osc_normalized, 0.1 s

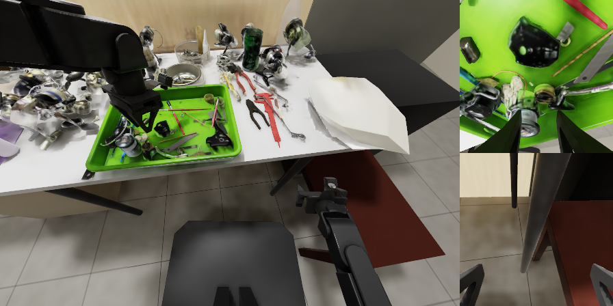R 385 -278 -161, 83 -11 -55, -3 -99 15, 99. L 467 246 72, -24 14 -96, -52 -86 0, 34. Base. Camera 221 24 356, 51 0 -86, 1 -100 1

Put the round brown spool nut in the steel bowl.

[0.000, 0.000, 0.000, 0.000, 0.000, 0.000, -0.98, 0.002, -0.007, 0.007, 0.000, -0.001, -0.003, 0.32, 0.000, 0.000, 0.000]
